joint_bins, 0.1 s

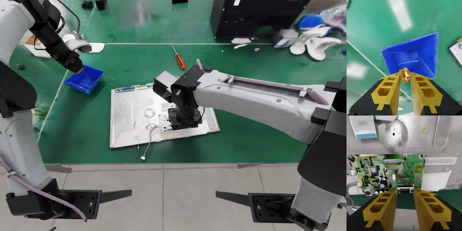R joints 51 123 98 -64 1 43, 258 -28 48, 1 0 -100, 15 -99 0, 30. L joints 7 142 141 -85 0 43, 486 414 94, 6 2 -100, -57 -82 -5, 17. Camera 58 6 541, 44 1 -90, 2 -100 0

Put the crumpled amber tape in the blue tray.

128 128 128 128 128 128 0 128 128 128 128 128 128 38
